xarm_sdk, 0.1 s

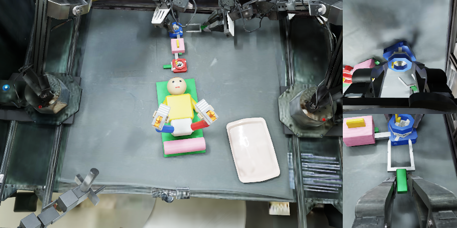R 326 -93 43, -4 85 -53, 100 5 -1, 13. L 326 30 37, -17 -49 -86, 94 -35 2, 43. Camera -292 25 909, 28 0 -96, 5 -100 1
right.set_servo_cartesian([325.8, -92.9, 42.7, -179.0, -58.2, 91.7])
right.set_gripper_position(159)
left.set_servo_cartesian([325.6, 30.2, 37.2, 178.8, 31.2, 68.8])
left.set_gripper_position(522)

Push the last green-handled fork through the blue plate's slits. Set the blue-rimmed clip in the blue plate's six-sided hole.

right.set_servo_cartesian([327.5, -91.3, 50.6, -180.6, -59.3, 93.1])
right.set_gripper_position(0)
left.set_servo_cartesian([332.7, 28.2, 43.6, 177.6, 30.8, 68.3])
left.set_gripper_position(0)
